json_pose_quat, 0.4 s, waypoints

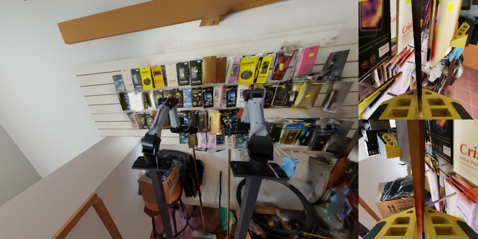R 408 -168 251, 31 93 -22, 92 -35 -19, 4. L 424 7 257, 31 -93 -21, -91 -35 21, 2. Camera -411 1 694, 91 18 -37, 16 -98 -8
{"right": {"position": [0.408, -0.168, 0.251], "rotation": [0.411, -0.675, -0.395, -0.468], "gripper": 0.004}, "left": {"position": [0.424, 0.007, 0.257], "rotation": [0.419, 0.677, -0.385, 0.467], "gripper": 0.002}}

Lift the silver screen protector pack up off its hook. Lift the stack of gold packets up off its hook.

{"right": {"position": [0.405, -0.167, 0.252], "rotation": [0.419, -0.669, -0.395, -0.471], "gripper": 0.000}, "left": {"position": [0.423, 0.007, 0.256], "rotation": [0.420, 0.674, -0.389, 0.467], "gripper": 0.000}}
